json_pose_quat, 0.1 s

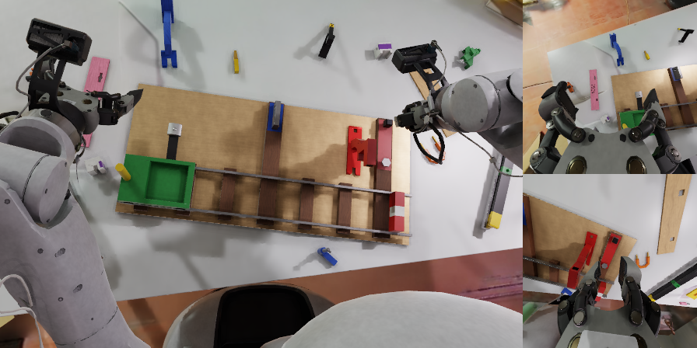R 442 -199 128, 25 6 -97, 25 -97 0, 33. L 458 354 228, 79 -19 -58, -25 -97 -2, 121. Camera 155 195 868, 23 -14 -96, -3 -99 14
{"right": {"position": [0.442, -0.199, 0.128], "rotation": [0.014, -0.984, -0.123, -0.129], "gripper": 0.033}, "left": {"position": [0.458, 0.354, 0.228], "rotation": [0.049, 0.882, -0.118, 0.453], "gripper": 0.121}}

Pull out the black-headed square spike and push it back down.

{"right": {"position": [0.456, -0.203, 0.111], "rotation": [0.002, -0.991, -0.005, -0.130], "gripper": 0.030}}
